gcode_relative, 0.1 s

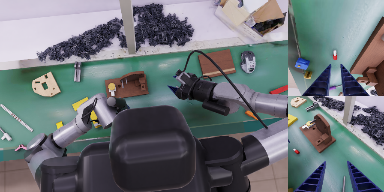R 338 -171 136, 48 61 -63, 78 -62 0, 51. L 234 42 65, 7 -24 -97, 97 26 1, 23. Camera 82 -11 1159, 20 -2 -98, -11 -99 0

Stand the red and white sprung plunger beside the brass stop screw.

T1 G91 G1 X0.0 Y0.0 Z0.0 A0.0 B0.0 C0.0 S50.3
T2 G91 G1 X-0.5 Y-0.2 Z-1.1
